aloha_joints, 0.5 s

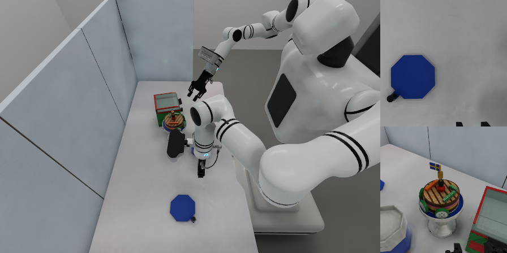R joints 0 76 -103 -110 72 47 -24, 368 -222 172, 54 45 -71, 64 -76 0, 37. L joints -62 -88 136 79 106 83 123, 336 144 114, 0 0 -100, -2 -100 0, 30. Camera 375 431 730, 0 -64 -77, -100 -1 0
[-1.088, -1.528, 2.379, 1.384, 1.852, 1.442, 2.142, 0.48, -0.006, 1.325, -1.801, -1.918, 1.260, 0.825, -0.421, 0.59]

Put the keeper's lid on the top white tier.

[-0.938, -1.441, 2.394, 1.353, 1.866, 1.351, 2.314, 0.48, -0.006, 1.325, -1.801, -1.918, 1.260, 0.825, -0.421, 0.59]
